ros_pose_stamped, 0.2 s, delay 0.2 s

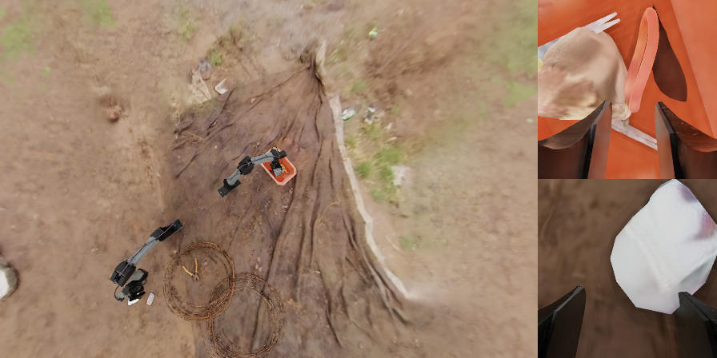R 268 -837 41, 41 -85 -32, -90 -33 -29, 64. L 131 744 146, 46 -13 -88, -31 -95 -2, 32. Camera 384 466 1497, -16 12 -98, 61 79 0
right_pose: {position: {x: 0.2681, y: -0.8367, z: 0.0412}, orientation: {x: 0.613, y: -0.532, z: 0.537, w: 0.230}}
right_gripper: {position: 0.0642}
left_pose: {position: {x: 0.1312, y: 0.7438, z: 0.1459}, orientation: {x: 0.958, y: -0.153, z: 0.243, w: 0.028}}
left_gripper: {position: 0.0316}

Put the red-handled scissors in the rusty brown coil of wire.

right_pose: {position: {x: 0.2977, y: -0.8189, z: 0.1362}, orientation: {x: 0.613, y: -0.506, z: 0.566, w: 0.219}}
right_gripper: {position: 0.0652}
left_pose: {position: {x: 0.1335, y: 0.7430, z: 0.1095}, orientation: {x: 0.959, y: -0.154, z: 0.235, w: 0.021}}
